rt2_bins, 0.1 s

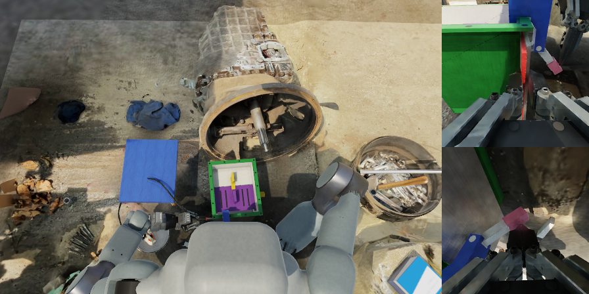R 205 10 107, 27 55 -79, -96 8 -27, 0. L 270 75 129, 10 -95 -28, -99 -11 0, 8. Camera 7 17 1583, 38 1 -93, 2 -100 -1

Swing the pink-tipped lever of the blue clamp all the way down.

0 132 129 125 128 128 128 255 128 128 128 128 128 128 255
